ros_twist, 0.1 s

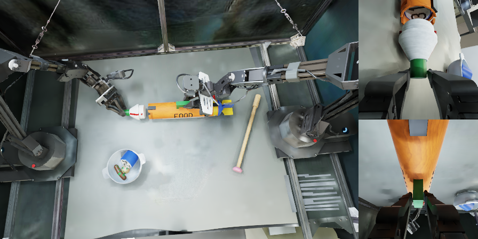R 128 -58 90, 2 68 -73, -100 4 1, 16. L 136 185 31, -62 -62 -48, -63 3 78, 23. Camera -181 -17 835, 32 -1 -95, -9 -100 -1

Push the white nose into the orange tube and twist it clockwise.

right_twist: {linear: {x: 0.000, y: 0.000, z: 0.000}, angular: {x: 0.00, y: 0.00, z: 0.00}}
right_gripper: {position: 0.000}
left_twist: {linear: {x: 0.000, y: 0.000, z: 0.000}, angular: {x: 0.00, y: 0.00, z: 0.00}}
left_gripper: {position: 0.008}
